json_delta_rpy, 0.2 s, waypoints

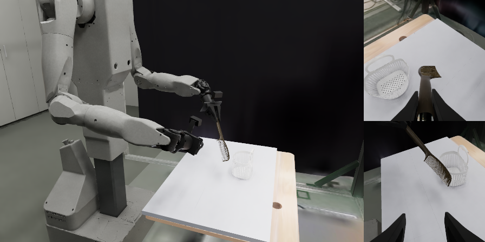R 566 -166 245, 22 89 -40, 93 -32 -18, 44. L 598 72 271, 56 -61 -57, -70 -71 7, 16. Base. Camera 844 -1145 715, -31 89 -34, 94 33 0

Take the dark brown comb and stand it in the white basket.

{"right": {"position": {"x": 0.1, "y": 0.1, "z": 0.4}, "grip": 0.50}, "left": {"position": {"x": 5.4, "y": 5.8, "z": -0.4}, "rotation": {"roll": 2.4, "pitch": -0.5, "yaw": 10.0}, "grip": 0.00}}
